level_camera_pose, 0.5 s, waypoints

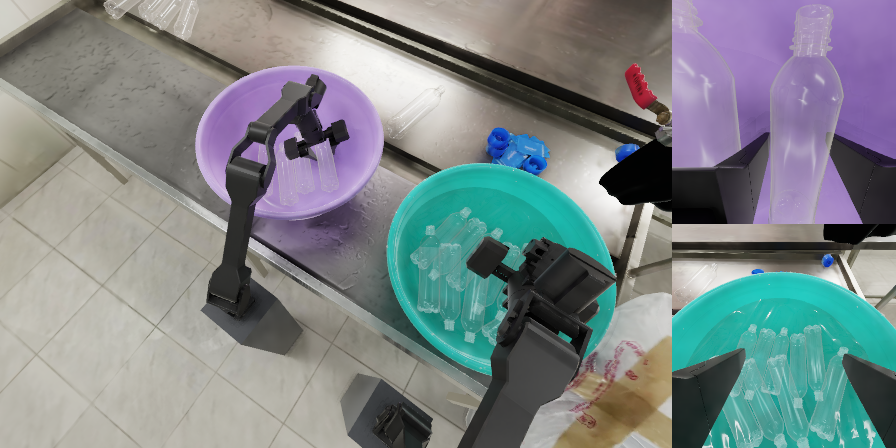R 343 550 168, 45 63 63, 81 0 -58, 86. L -29 803 588, 29 96 -1, 94 -28 20, 48. Camera 840, 1 91 41, 100 -1 0
R586637292545563563581500442086 L493701397529596499594472520048

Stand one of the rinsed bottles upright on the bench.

L488686406537589527590458514043
